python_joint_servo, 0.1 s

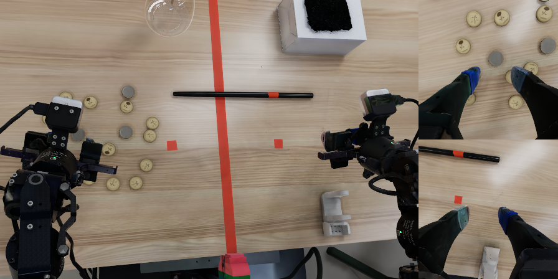R joints -6 10 5 98 10 9 -63, 286 -187 98, 48 6 -87, 12 -99 0, 38. L joints -2 -34 11 66 -30 -16 30, 296 275 34, 53 -11 -84, -21 -98 -1, 43. Camera 151 201 701, 20 -24 -95, -6 -97 23
right.servo_j([-0.102, 0.177, 0.085, 1.717, 0.179, 0.157, -1.091])
right.gripper.move(0.038)
left.servo_j([-0.029, -0.596, 0.192, 1.152, -0.517, -0.282, 0.526])
left.gripper.move(0.043)

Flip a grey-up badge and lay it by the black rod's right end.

right.servo_j([-0.098, 0.179, 0.086, 1.719, 0.178, 0.157, -1.087])
right.gripper.move(0.037)
left.servo_j([-0.091, -0.557, 0.226, 1.050, -0.483, -0.298, 0.474])
left.gripper.move(0.041)
